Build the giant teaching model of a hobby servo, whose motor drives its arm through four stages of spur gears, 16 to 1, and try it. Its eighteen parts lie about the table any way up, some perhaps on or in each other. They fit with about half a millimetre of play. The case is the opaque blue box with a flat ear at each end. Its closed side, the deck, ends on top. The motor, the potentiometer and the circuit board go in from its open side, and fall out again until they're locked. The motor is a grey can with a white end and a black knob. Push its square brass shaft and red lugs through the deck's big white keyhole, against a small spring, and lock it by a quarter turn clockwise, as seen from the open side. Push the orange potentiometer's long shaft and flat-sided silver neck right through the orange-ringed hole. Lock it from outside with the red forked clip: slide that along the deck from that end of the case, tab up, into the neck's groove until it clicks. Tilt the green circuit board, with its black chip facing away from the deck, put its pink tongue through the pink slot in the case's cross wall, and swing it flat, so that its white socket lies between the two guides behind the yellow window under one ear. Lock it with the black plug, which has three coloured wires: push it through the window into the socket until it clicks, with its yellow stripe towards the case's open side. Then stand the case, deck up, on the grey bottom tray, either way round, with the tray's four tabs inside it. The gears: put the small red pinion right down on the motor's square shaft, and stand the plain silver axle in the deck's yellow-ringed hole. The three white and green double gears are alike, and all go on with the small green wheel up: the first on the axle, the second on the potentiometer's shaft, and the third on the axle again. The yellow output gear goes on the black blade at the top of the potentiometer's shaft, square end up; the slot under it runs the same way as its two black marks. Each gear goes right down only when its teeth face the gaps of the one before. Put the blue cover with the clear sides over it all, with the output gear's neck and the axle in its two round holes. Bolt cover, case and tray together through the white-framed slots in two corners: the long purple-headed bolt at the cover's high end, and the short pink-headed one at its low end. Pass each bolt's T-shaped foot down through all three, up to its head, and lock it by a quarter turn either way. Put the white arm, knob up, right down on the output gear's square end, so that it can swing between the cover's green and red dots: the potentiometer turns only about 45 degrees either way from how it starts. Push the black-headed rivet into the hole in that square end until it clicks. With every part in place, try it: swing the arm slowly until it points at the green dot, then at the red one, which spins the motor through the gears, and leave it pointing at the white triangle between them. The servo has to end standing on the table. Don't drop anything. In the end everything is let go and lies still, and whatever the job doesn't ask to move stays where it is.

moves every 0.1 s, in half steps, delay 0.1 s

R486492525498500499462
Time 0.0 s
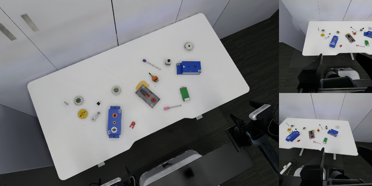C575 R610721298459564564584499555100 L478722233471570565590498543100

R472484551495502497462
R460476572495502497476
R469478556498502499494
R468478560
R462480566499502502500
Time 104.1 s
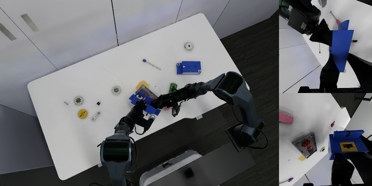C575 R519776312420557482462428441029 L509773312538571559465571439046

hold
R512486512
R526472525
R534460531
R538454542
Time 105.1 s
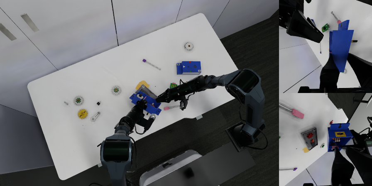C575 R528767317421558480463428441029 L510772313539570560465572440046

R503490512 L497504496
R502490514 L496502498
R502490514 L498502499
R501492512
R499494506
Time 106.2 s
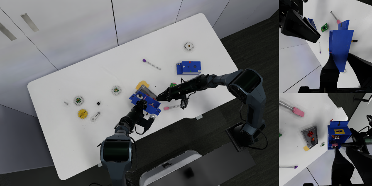C575 R528765319420557481463428441039 L509772313538570560465571439046

R500500500500500500513 L446478526499472497490
R503494499504512491500 L436470532500466496490
R504490497508522484500 L432464537501462494490
R505494498506520483500 L446472530500470496490
R499500493506524478500 L443466533503466495490
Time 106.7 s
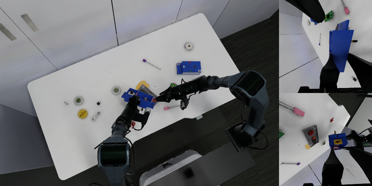C575 R528763319422561489455432442051 L498768319526570566481571432046

R496504489506528474500 L437462535502462492490
R499506493506524478500 L447468528503470493490
R491512487503526475500 L445460532504468491490
R483518481502528472500 L439456536505464489490
R485516484502524477500 L451464528504472491490
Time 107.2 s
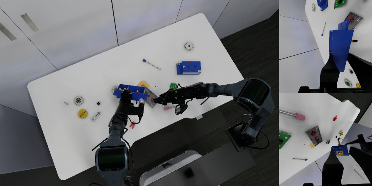C575 R526764316431573502437442449051 L489762324514569571500572430046

R472518480502526477500 L452456533505468489490
R461522475501528474500 L445450536504464486490
R449534467499534469500 L438440544507458481490
R449546458496536467500 L438434548508456477490
R452552457494540466500 L442432548509458476490
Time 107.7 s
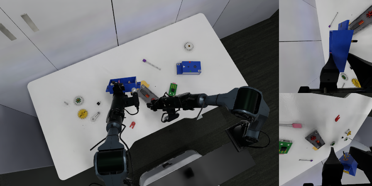C575 R518767311443581513422452460051 L480755331504567574520572434046

R453554458491540467500 L447430548509458476490
R457554460489542471500 L455428549511460472490
R460554459487540472500 L459426549512462470490
R463554461486540474500 L465424550513464468490
R467552462484540473500 L471424553513466467490
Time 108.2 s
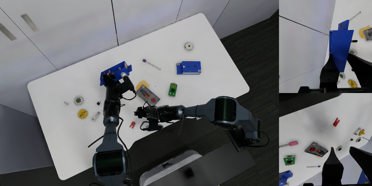C575 R505778302465592520406467488051 L472741342493563578552568449046

R473550463483540474500 L481424555513470464490
R477548465481540475500 L491426557513472462490
R483546470481540475500 L499430559512476461490
R488544474478540476500 L503432559512478461490
R498530481484526482500 L505452542509486471490
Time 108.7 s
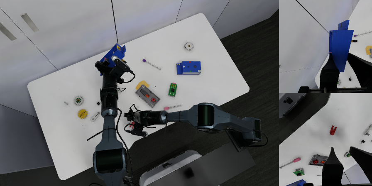C575 R497787297482597516404479519051 L469727354492558581577555468046

R503528484483524483500 L514452540509488471490
R502524486483522483500 L518454542510490474490
R502524486483522485500 L520452542510490474490
R507522490484520486500 L520452538511494476490
R510518493488516488500 L516458532509496480490
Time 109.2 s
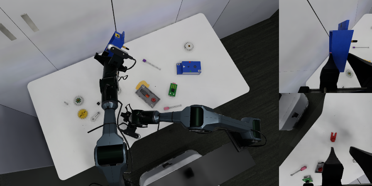C575 R496791294491599508407489535051 L473719362496555583588542477046

R509514495490512489500 L514466526508496484490
R509512495492510489500 L511472523505498489490
R509510495492508489500 L509476518506498492490
R511510494493508490500 L508476517505498494490
R511508494493506492500 L508476517506498492490
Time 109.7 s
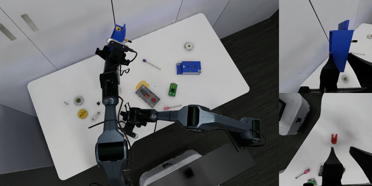C575 R495793294494600504409493541051 L475716366499554584591535479046

R511508494493506492500 L508474517506498492490
R509508495493506492500 L507474514506498492490
R509506495494504493500 L504478511507500494490
R511506496496502494500 L503482508
R511504496498500495500 L501486507
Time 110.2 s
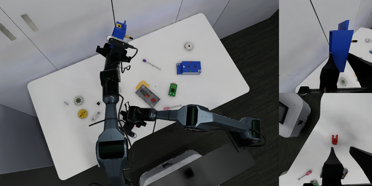C575 R496794294496600501411496545051 L477714368501553585594529481046

R509504495 L497486505
R508504497 L497486505
R508504497 L497484505
R505502498 L496484505
L496488505
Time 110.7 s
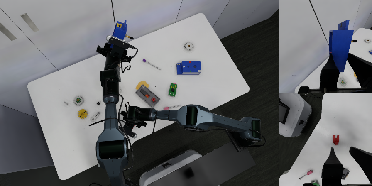C575 R497794294498600500411498545051 L477713368501552585593530480046

L496492503
L496494503
L497496501
hold
hold
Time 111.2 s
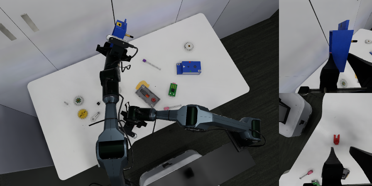C575 R497794294498600500411498545051 L477712368501551586593531481046

hold
R500516496500500500483
R499528493500500500483
R500534491500498500490
R497532492
R494524495
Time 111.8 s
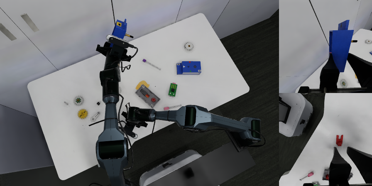C575 R499799293502600500411501545035 L477712368501551586593531481046

R488518497
R488516497
R488516497
R488516497
R490514498
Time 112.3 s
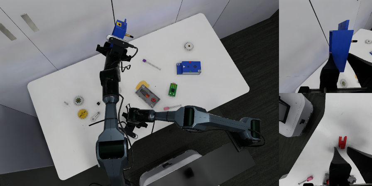C575 R499803293501600500411501545035 L477712368501551586593531481046

R490508498
R490502498
R490500498
R490500498
R492500498
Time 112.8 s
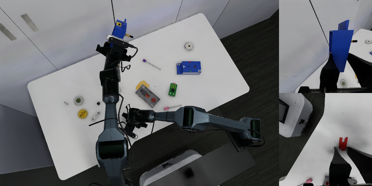C575 R498804293500600500411500545035 L477712368501551586593530481046

R495500497
R497500496
hold
hold
R501500498500500500465
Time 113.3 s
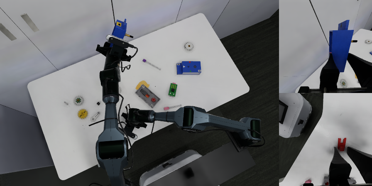C575 R497804293499600500411499545035 L477712368501551586593530481046

R500500500500500500465
R500500500500500500480
R502500501500500500490
R502500501500500500490
R502500501500500500490
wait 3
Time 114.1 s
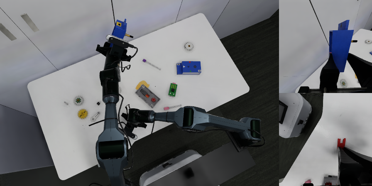C575 R497804293499600500411499545011 L477712368501551586593530481046

hold
R502476501
R502452501
R503420508507490508490
R502394514516480518490
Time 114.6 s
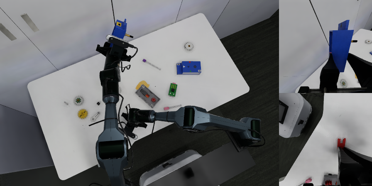C575 R498799293499600500411499545011 L477712368501551586593530481046

R505378531520476529490
R500370547524472538490
R502368561525476541490
R505368569525478541490
R507372579525482541490
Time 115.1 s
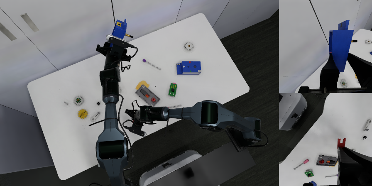C575 R501774299476597511408474528011 L477712368501551586593530481046

R508372581525486541490
R508374586525488541490
R508376587527490541490
R509378590529490542490
R509378593531492543490
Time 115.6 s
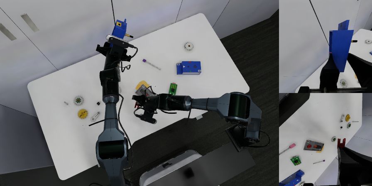C575 R503750315450584523417446516011 L477712368501551586593530481046

R508380596531492541490
R507380598534494540490
R505384602537494539490
R504386604538496538490
R502390605540494537490
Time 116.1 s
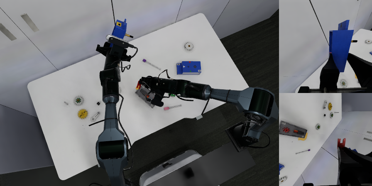C575 R505728334429561536434424500011 L477712368501551586593530481046

R502392605541494535490
R498398603542494533490
R495400604545494532490
R489404603547492531490
R487414602548492529490
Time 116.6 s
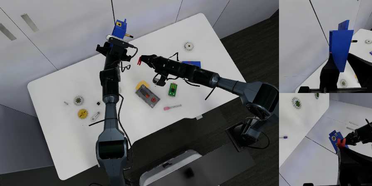C575 R505710355417533546453415476011 L477712368501551586593530481046

R486430595545490526490
R485438588544488523490
R487454560534490516490
R485460555534488516490
R484462557538488518490
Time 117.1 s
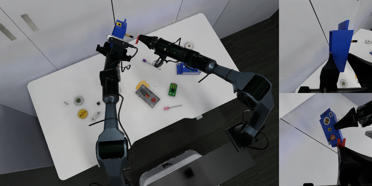C575 R502701371412510546467419453011 L477712368501551586593530481046

R483462560543484520490
R484468559548484520490
R482474547548482520490
R483480536545480521490
R484484521545478521490
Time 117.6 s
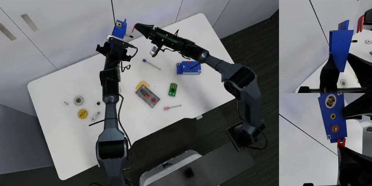C575 R498698382407486534484432428011 L477712368501551586593530481046

R488488512546478519490
R487494500535484514490
R487498494523490508490
R488498492513494506490
R486496491509496504490
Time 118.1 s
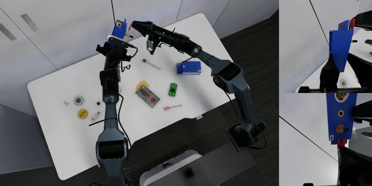C575 R495699383406473521497445417011 L477712368501551586593530481046

R486498491509496504490
R485498491509496504490
R485498489507496503490
R489494490507498503490
R494490493505498503490
